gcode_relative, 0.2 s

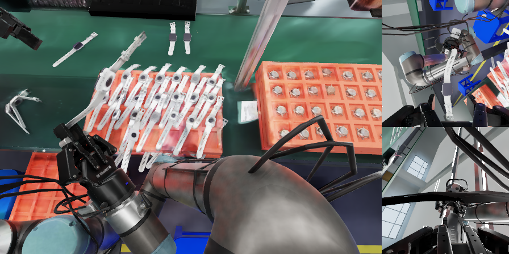R 210 230 372, 72 54 44, -61 19 77, 21. L 342 288 466, -50 -80 -33, 48 6 -88, 59. Camera 75 -5 710, 39 1 -92, 1 -100 -1

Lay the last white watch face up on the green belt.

T1 G91 G1 X-0.4 Y0.3 Z0.3 A0.0 B0.0 C0.0 S0.0
T2 G91 G1 X-18.1 Y-52.3 Z-13.1 A-1.9 B2.1 C-0.9 S58.3
